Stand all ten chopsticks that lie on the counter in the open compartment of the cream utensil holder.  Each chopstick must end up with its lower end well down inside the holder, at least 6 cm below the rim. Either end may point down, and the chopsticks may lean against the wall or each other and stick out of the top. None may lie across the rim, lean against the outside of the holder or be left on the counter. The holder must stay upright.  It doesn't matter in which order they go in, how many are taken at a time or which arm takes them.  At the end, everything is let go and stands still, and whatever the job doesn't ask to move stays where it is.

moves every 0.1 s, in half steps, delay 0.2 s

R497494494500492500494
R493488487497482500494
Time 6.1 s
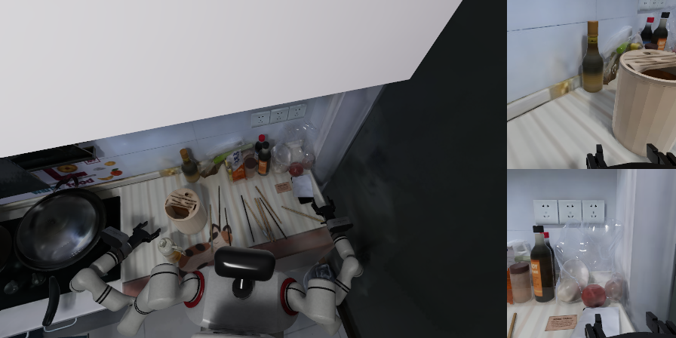C559 R586780377480525595598498521063e573773258 L399783342536557574590500456063e407763258

R487472473489466500489
R479458462482452499489e634438515
R472450458467450487489e651408535
R462450456455452480489
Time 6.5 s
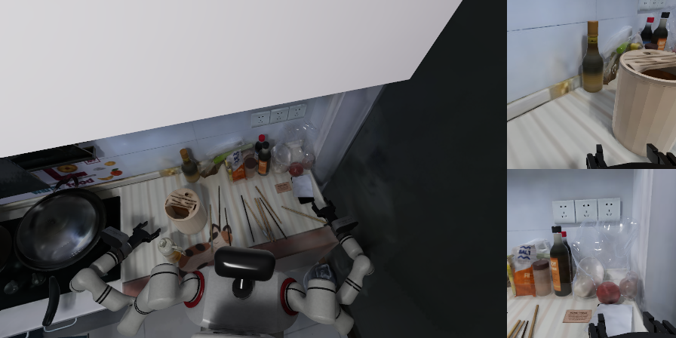C559 R583777372462530588592502539053e585768259 L399783342536557574590500456063e407763258

R450464465449458469489
R450478473445466462489
R446496486450470453489
R446506497457476449491
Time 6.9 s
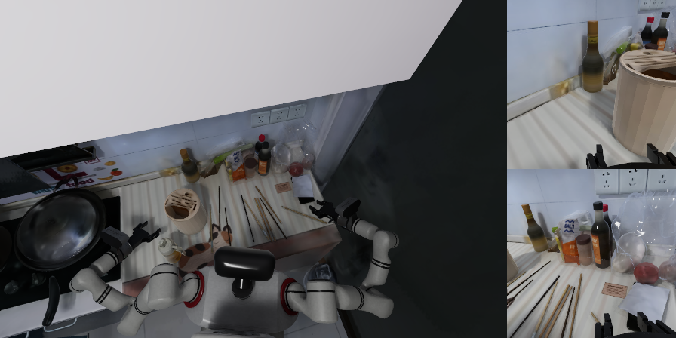C559 R572770363446567551575512565035e610743277 L399783342536557574590500456063e407763258

R442526507463476446495
R441538520470474445500
R438562534477470446500
R432582543482464448500
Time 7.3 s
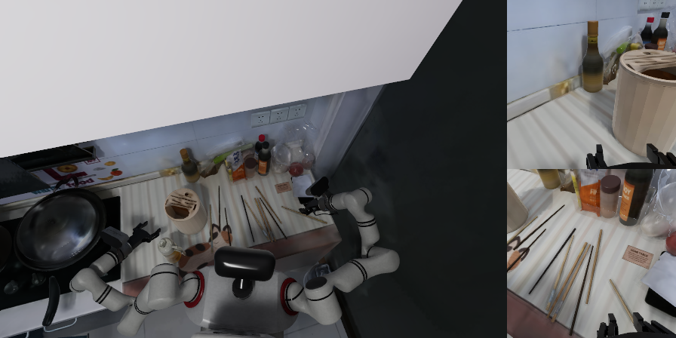C559 R561777363471594519567506574027e605725306 L399783342536557574590500456063e407763258

R439592544486462460500
R445590544491462475500
R465574535494472486500
R472552526496478496500
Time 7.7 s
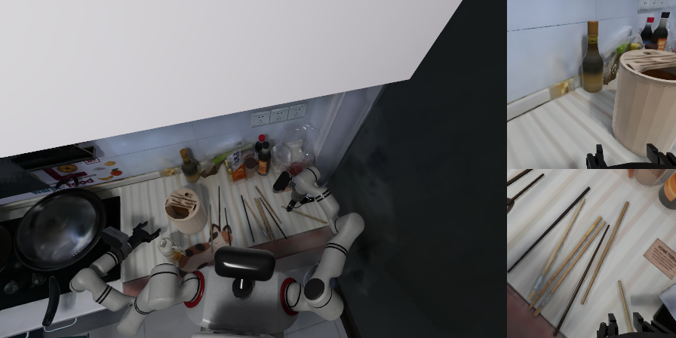C559 R551795372498600504546497589027e583722325 L399783342536557574590500456063e407763258

R487528516499488499500
R493514507
R497504503
hold
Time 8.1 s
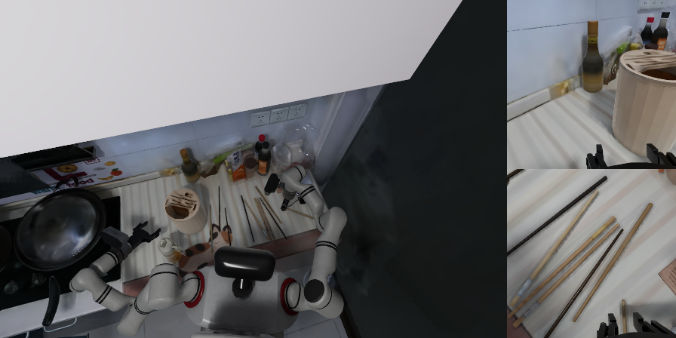C559 R547803376499600502537498593027e574724329 L399783342536557574590500456063e407763258

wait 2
R506520508
R511540514
R510546510
R507544504
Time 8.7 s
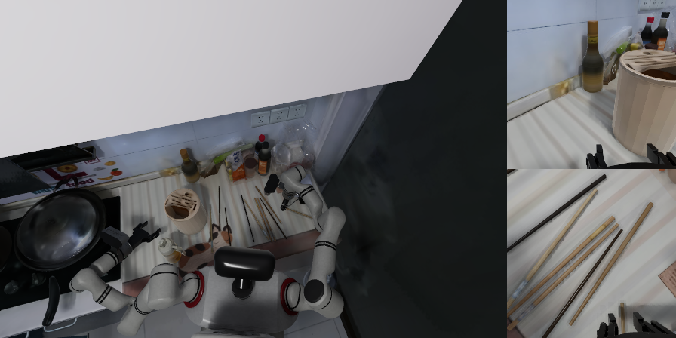C559 R548806378499600503536498593027e573725329 L399783342536557574590500456063e407763258

R504530501
R501518499
R500508500
R501504499
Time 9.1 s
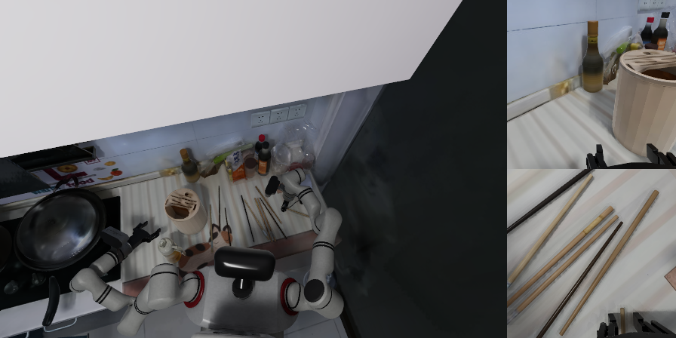C559 R548812378499600503536498593027e571728329 L399783342536557574590500456063e407763258

R504502499
R504502499
R504502499
R503502500
R503502500
R504502499
R504502499
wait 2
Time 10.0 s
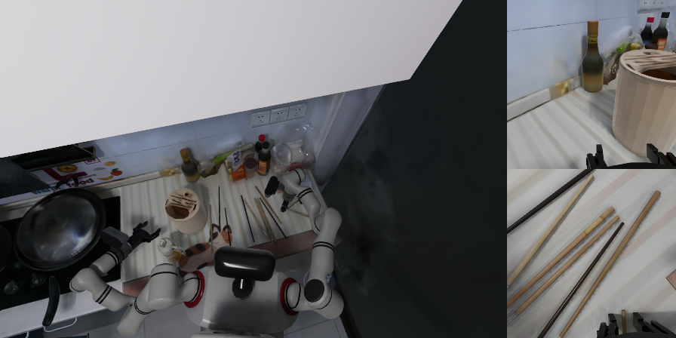C559 R548813378499600503536498593027e571728329 L399783342536557574590500456063e407763258

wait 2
R503502500497500500494 L500500500500500500494
R503504500497500500494 L500500500500500500494
R500504500500500500489 L500500500500500500489
R499504501501500499489 L500500500500500500489
R500506503501500499490 L500500500500500500489
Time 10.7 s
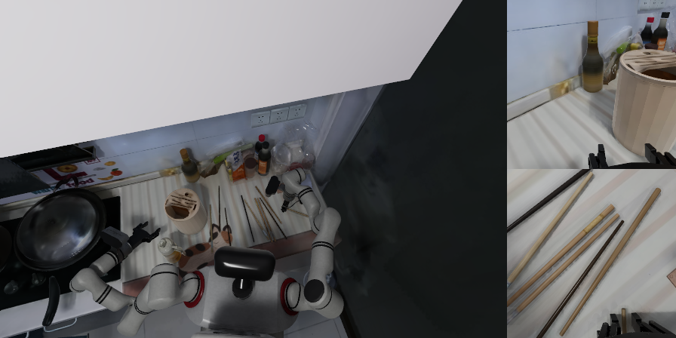C559 R549813378499600501537499593020e570728329 L399783342536557574590500456057e407763258

R499506501500498500493 L500500500500500500489
R499504501500500500494 L500500500500500500489
R500502503500500500495 L500500500500500500489
L500500500500500500489
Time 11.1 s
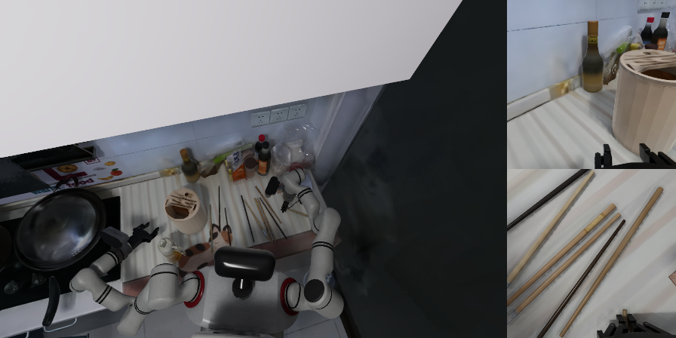C559 R549814378499600501536499593006e570728329 L399783342536557574590500456041e407763258

L500500500500500500490
L500500500500500500494
R499500501503500500504
hold
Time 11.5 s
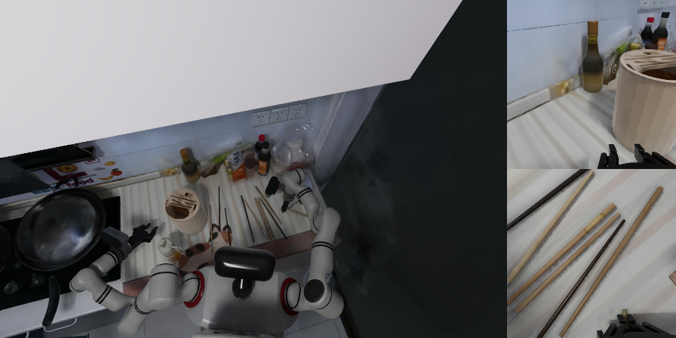C559 R549814378499600501536499593004e570728329 L399783342536557574590500456027e407763258

hold
hold
R497484500 L496484504501504504500
R497468500 L490466507501508510500
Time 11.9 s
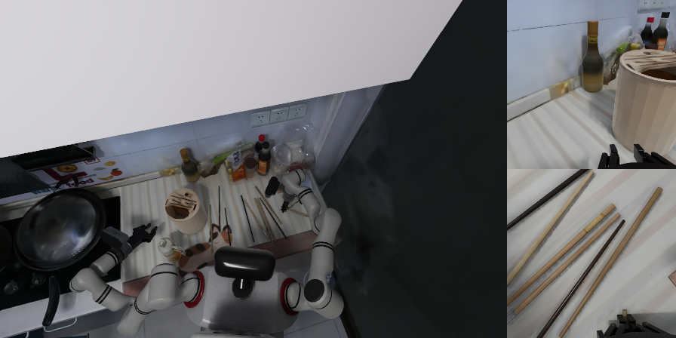C559 R549814378499600502536498593004e571728329 L399783342536557574590500456026e405762259

R475436497500494511500 L496434504503518520500
R450414496503488523500 L506410500503528525500
R425402493504482535500 L531408483499536524500
R411400487504478544500 L552418467493540524500e434414496
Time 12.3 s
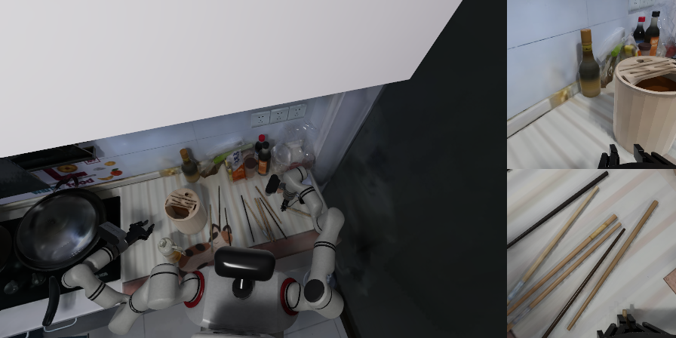C559 R544803377491600502533501595004e574725329 L398771343538560570583511446026e397755260

R402400485503478548500 L568440457490544521500e445414490
R400402485504478549500 L572456453489542520500
R397404485504480549500 L578474450486544517500
R397404485502480549500 L582486449486546517500
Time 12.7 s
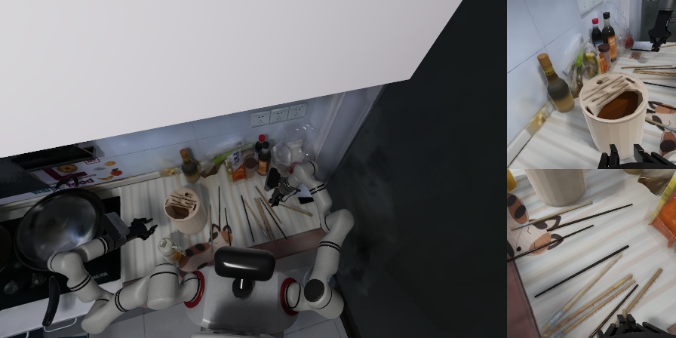C559 R523782374458591501515506599004e578722328 L412757335547570553561517423026e386740262

R395404486500482548500 L581502450486548517500e475436511
R391400485502484547500 L579512452486550517500e477434517
R391398485501486544500 L576524457486548517500
R395398486500488540500 L576532463489550517500
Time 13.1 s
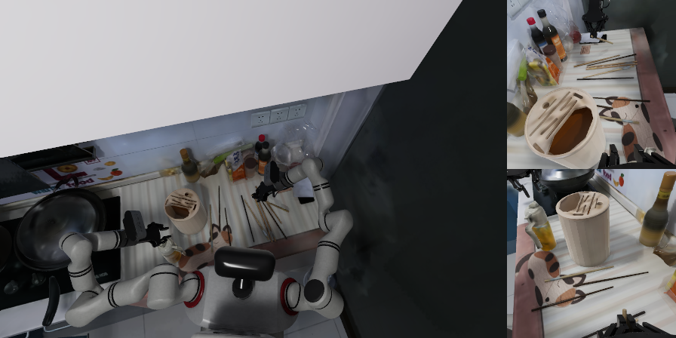C559 R505765372433574496502507600004e576722329 L427756326552579531533515407026e380729266

R395398486499490535500 L571540469490554518500
R395396483499494533500 L568546474493556518500e497464593
R394396482497496528500 L561554481499558521500e509470605
R397398482496498524500 L555560487500558523500
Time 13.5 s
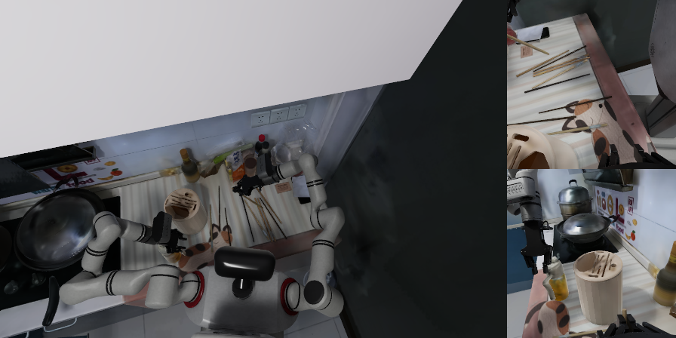C559 R484745370415553491494507600004e568720331 L442764318548588504495507400026e378722280

R394400479497500520500 L551564497504560521500
R392402478497502517500 L548566503507562518500
R390406472497502514500 L544566507510566518500
R387410469500502511500 L541566513513566518500
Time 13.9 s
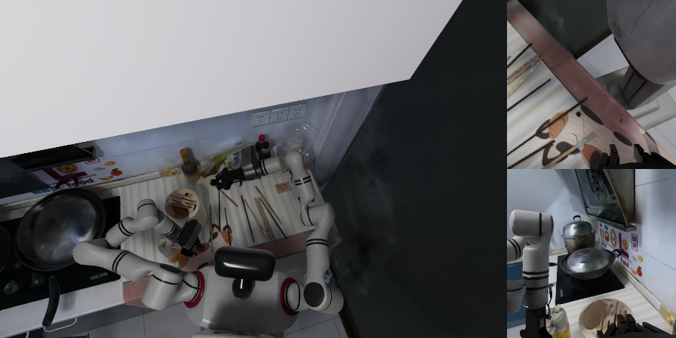C559 R463725367408538490494510599004e559716332 L453778315531594486453502412026e384719304

R381420463501502510500 L534564520518566518500
R378428461501502510500 L530562524521566516500
R380446456504498513500 L526556528523564514500
R380456454509494514500 L523550531523562511500
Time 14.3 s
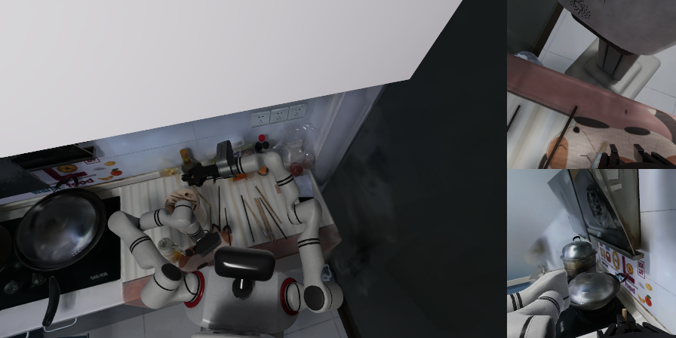C559 R437706361405530493496511599004e544709331 L461794319509599488414502449026e403725326

R402474459507494513500 L517536525520550508500
R424480461506492511500 L511526520517538506500
R453490476504494507500 L506514514510524501500e517516503
R475494480 L504506507504510501500e507512499
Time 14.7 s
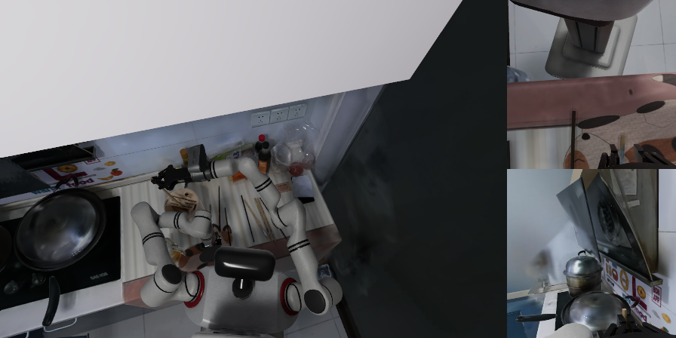C559 R419700355403522492493505600004e533706327 L464801324501600500402501481026e413729332

R490494490 L500504503
R494496494
R497496494
R499494493
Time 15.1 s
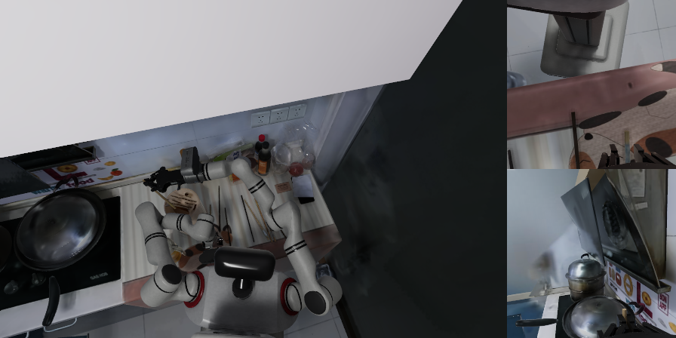C559 R414700353403520491491504600004e528704325 L465803325500600503401500489026e415731332

R497496494
R499498496
R499496496
R499496496
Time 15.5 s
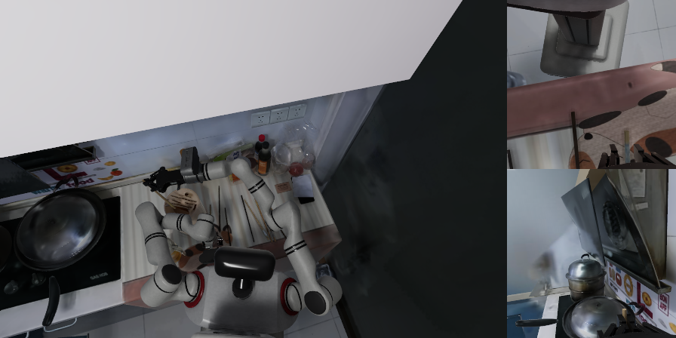C559 R414699353403520490491504600004e528704325 L465803325500600503401500489026e415731332

R499496496
R497496494
R497496494
R497496494
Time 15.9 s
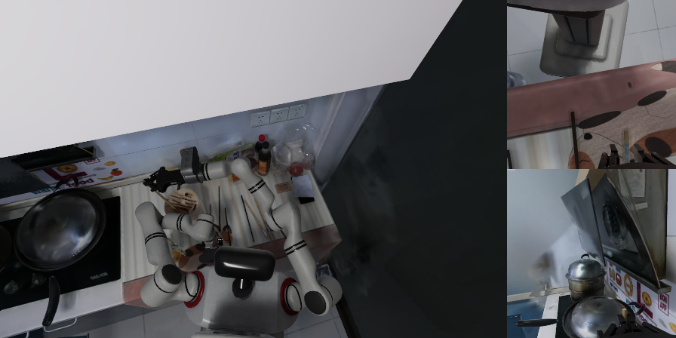C559 R414700353403520491491504600004e529706326 L465803325500600503401500489026e415731332

R497496494
R500512494 L497506500
R503528494 L493512499
R513570499 L492520497
R518596499 L490526496500502497500
R523618500 L490528496
R524620501 L492528497
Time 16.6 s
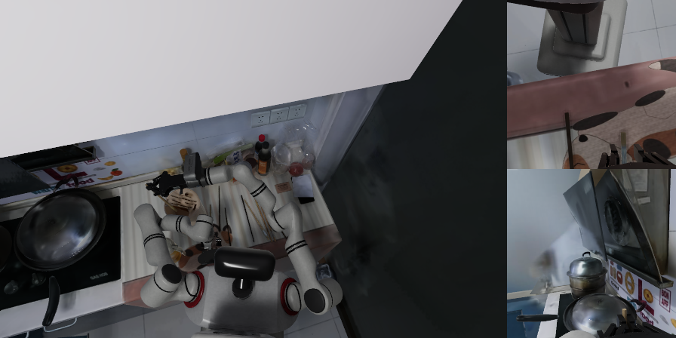C559 R416708351402520490490503599004e532714327 L463806325499600503401500490026e413733330

R524618499 L499522499
R524612499 L501518499
R520588497 L504512499
R514570497 L504508499
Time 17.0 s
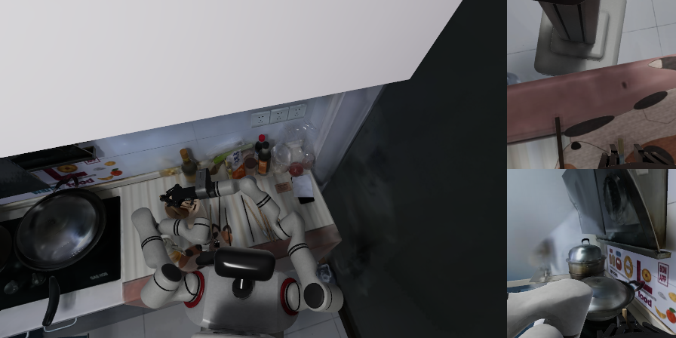C559 R421735352403520490491503600004e538734325 L461812325500600503400500490026e410736327

R507538496e521516499 L506504500
R503520497e520500506 L506502500
R503500506 L506502500
hold
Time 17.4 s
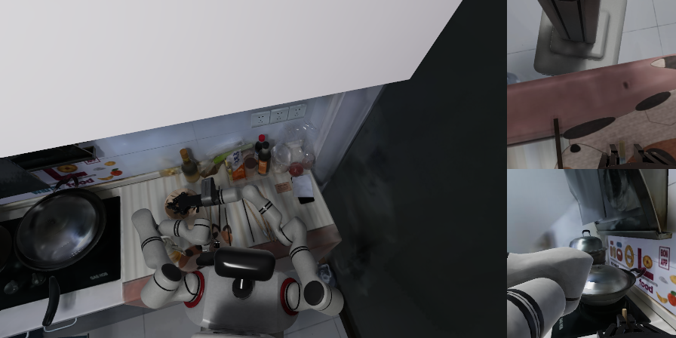C559 R423745351403520490490504599004e541741323 L461813325500600503401500490026e410737327

hold
hold
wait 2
R500498500501500501522 L503500500500500500494
R500498500501500501522 L503502500500500500494
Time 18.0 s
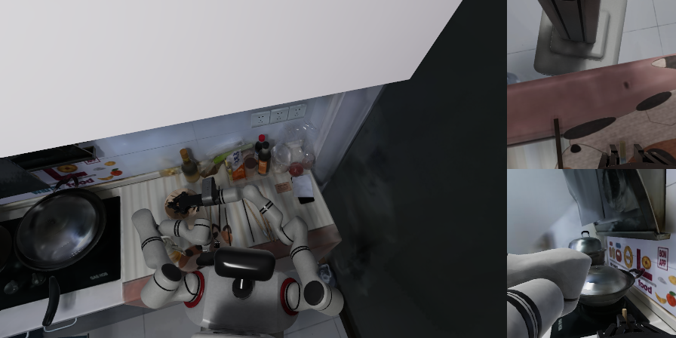C559 R423745351403520490491504599004e542740324 L461813325500600503401500490026e410737327

R500496497499500501515 L503502500500500500489
R500496497 L503502500500500500489
Re511488508 L503504500499500499490
Re513486510 L500504500500500500493
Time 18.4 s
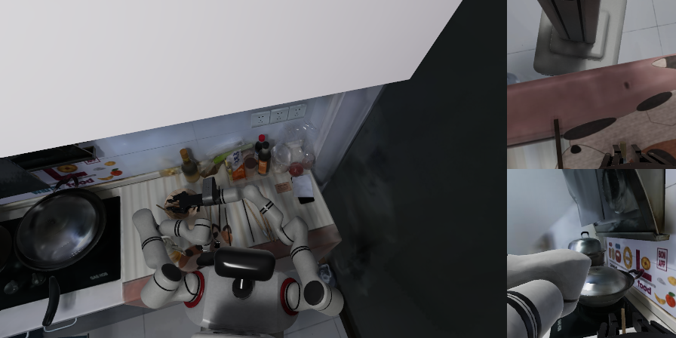C559 R423744351402519490491504600025e543740324 L461813325500600503400500490014e410737327

R501496504 L499502501500500500494
R499496501 L500500500501500499495
L500500500501500499495
L501500501500500500495
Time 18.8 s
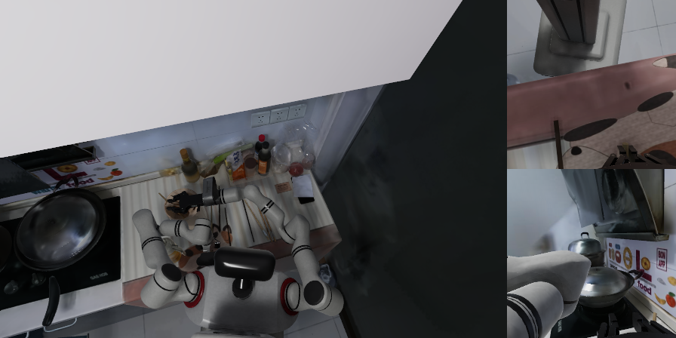C559 R423744351402519490491504599025e544739325 L461814325500600503400500491006e410737327

L501500501500500500504
hold
R514496506506498497500 L501492501
R530494515508496494500 L501484501
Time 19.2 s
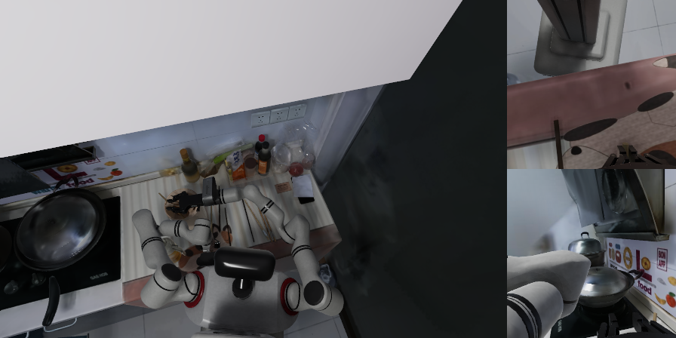C559 R423744351402519490491504599025e544739325 L461814325500600503400500491006e410737327

R562488531518494490500 L506470503499502496500
R588482542524490487500 L507460507497502494500
R610486548531486483500 L518434513493504487500
R623498541537484477500 L524412516490508479500
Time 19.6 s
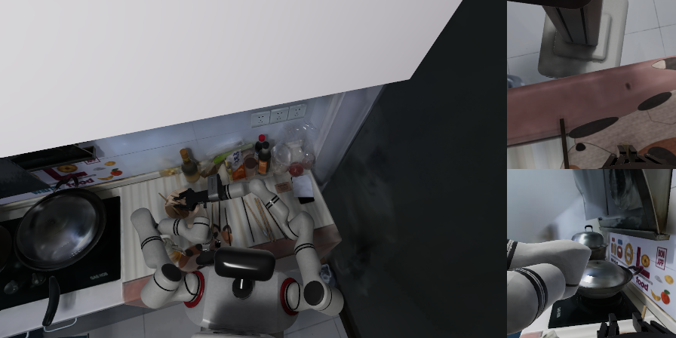C559 R432743355404526488486495599025e548734328 L463810325503600502400503491007e409735327

R626514527540480477500 L524390521489504469500
R623528518541478476500 L523378520486500463500
R616544505538478473500 L507370518489494460500e445470459
R610552497537476474500 L496368516490488459500e445482451
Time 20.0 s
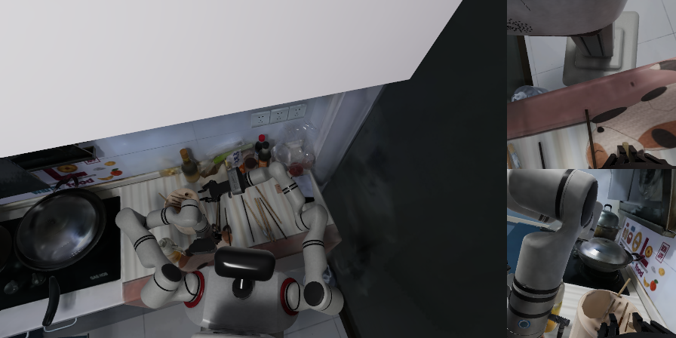C559 R460746362413546485467468589025e559723331 L469787328525597492403524495007e400725324

R602558488535472476500 L476372510491478460500
R599560486534472474500 L466372509494470458500
R593562480531470474500 L448378504497462460500
R592564479531468474500 L438384503496452462500
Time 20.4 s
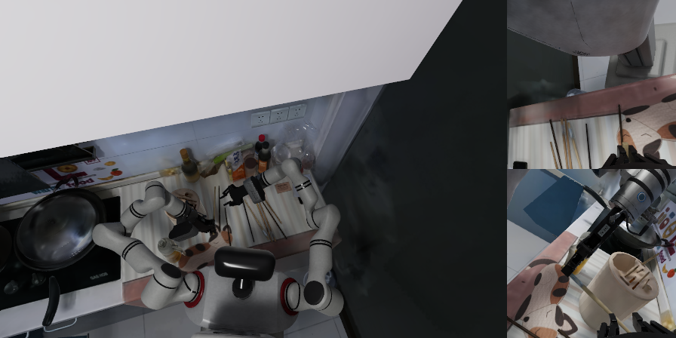C559 R479756360424563483446455571025e567720331 L468762332552585492415550483007e390721313

R588564477528468474500 L431394502494444463500
R585560480525468474500 L428402502496438465500
R579556480524468476500 L428416502494436466500e487526388
R576552480523468477500 L429424503493436465500e498528397
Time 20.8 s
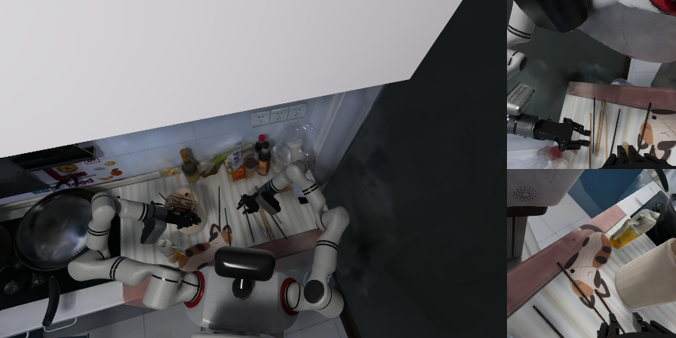C559 R497769355442579483423453544025e575721329 L455737333574566515445571455006e380721291

R574550483518468479500 L434434504491436463500
R572548484516470479500 L439438507490436465500
R569546484516470479500 L445444510489438463500
R568544483516468479500 L448448513487440459500
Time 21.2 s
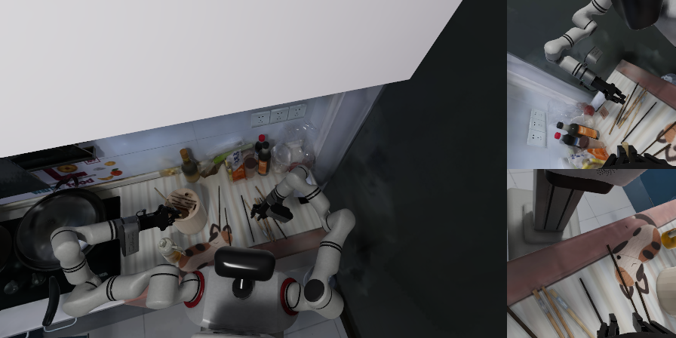C559 R514780351462591485408463512025e580721327 L440719335572546552500575434007e380726267

R566542484514470480500 L451454516486444455500
R568542486513470482500e521518487 L455458520486448452500
R568540486511470483500e520520486 L459462524487452448500
R564540484511470483500 L463464528487458445500
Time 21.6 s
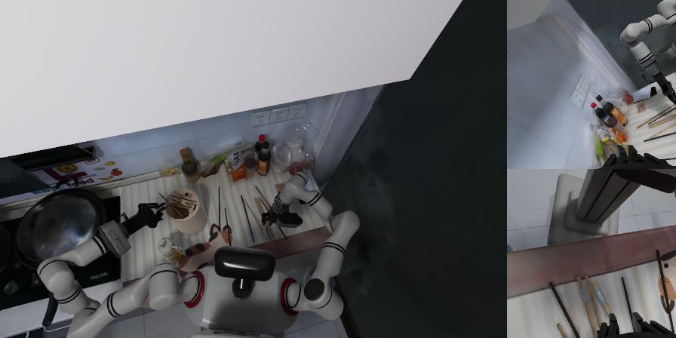C559 R526788348477596487404475489025e584722325 L430710339560532573545562436007e384728252

R562538486508470483500 L466470531490464439500
R562536489508472483500 L468474535491470435500
R557532489508476486500 L469480537494476435500e521532487
R552530487507478487500 L472482537497480438500
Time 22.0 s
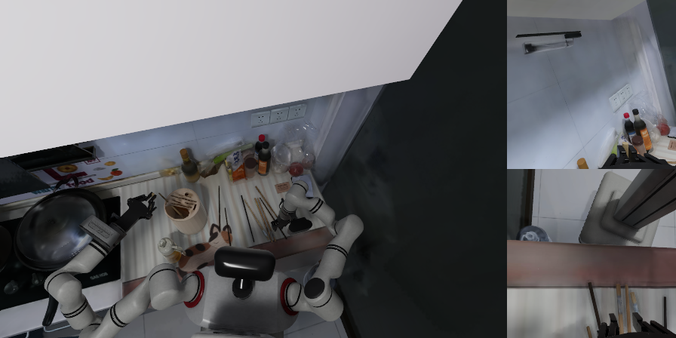C559 R540797345493599492408490462025e589726322 L422702346545514588586520453007e391733242

R540524491504482490500 L479486530500488449500
R530518493503488494500 L482490524501492459500
R517510497503494497500 L492496514501496476500
R511506497 L499498507501498490500
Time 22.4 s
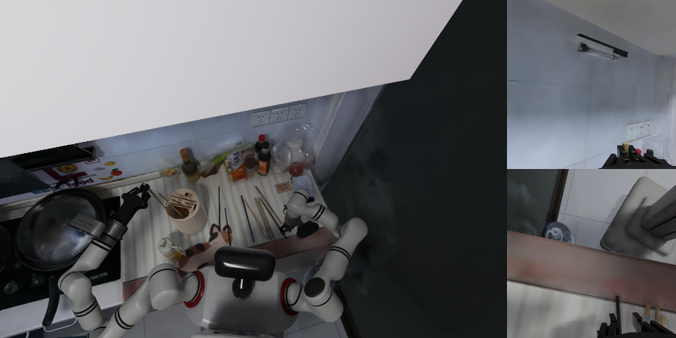C559 R548802343500600495413498450025e592727320 L416699352538500592592487462006e395738241

R503502500
hold
L504500499
L504500499
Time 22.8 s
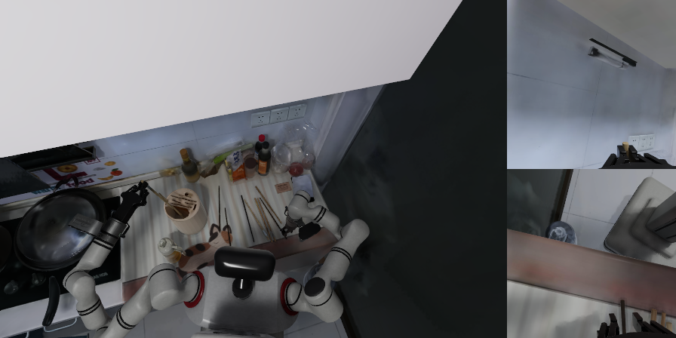C559 R550803343501600496414499449025e593727319 L415699354536497593591480464007e396740240

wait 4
R499508499 L506516500
R497514497 L510532499
R492522494 L516568499
R489526494 L518594499
R487528493 L523610497
